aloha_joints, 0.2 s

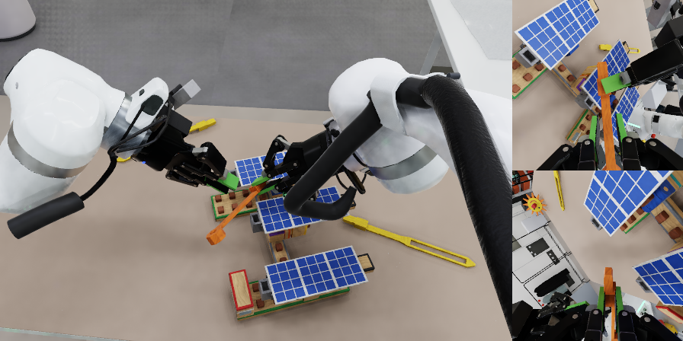R joints -35 -12 64 -130 73 125 12, 434 -5 177, -1 75 -66, -47 -58 -66, 14. L joints -39 -18 11 -140 -59 134 25, 407 57 209, 1 -76 -65, -22 -64 74, 24. Camera 7 -29 738, 63 5 -77, 8 -100 0
[-0.677, -0.316, 0.184, -2.436, -1.025, 2.342, 0.439, 0.27, -0.607, -0.212, 1.111, -2.277, 1.275, 2.190, 0.215, 0.16]

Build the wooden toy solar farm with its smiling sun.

[-0.708, -0.279, 0.172, -2.437, -1.076, 2.398, 0.467, 0.28, -0.607, -0.212, 1.111, -2.276, 1.275, 2.190, 0.215, 0.00]
